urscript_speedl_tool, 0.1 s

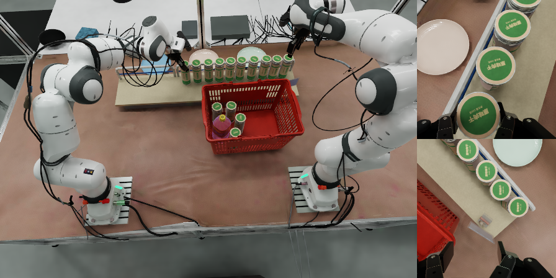R 392 818 858, 0 100 0, 66 0 75, 66. L -155 976 927, 33 93 16, 45 -1 -89, 54. Camera 1165, -2 90 44, 100 2 0

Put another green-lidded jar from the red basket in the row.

speedl(in_tool([0.000, 0.000, 0.000, 0.00, 0.00, 0.00]), a=5) # right
rq_move(67) # right
speedl(in_tool([0.004, -0.003, 0.002, 0.00, 0.00, 0.00]), a=5) # left
rq_move(216) # left
